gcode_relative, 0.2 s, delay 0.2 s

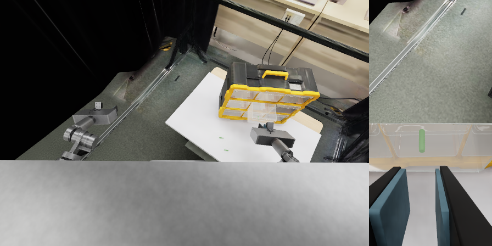R 397 -394 155, 73 -9 -68, -11 -99 1, 16. L 482 393 179, 74 0 -67, 2 -100 2, 82. Base. Camera 75 -1 890, 42 0 -91, 1 -100 0

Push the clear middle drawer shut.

T1 G91 G1 X29.1 Y-3.4 Z-0.4
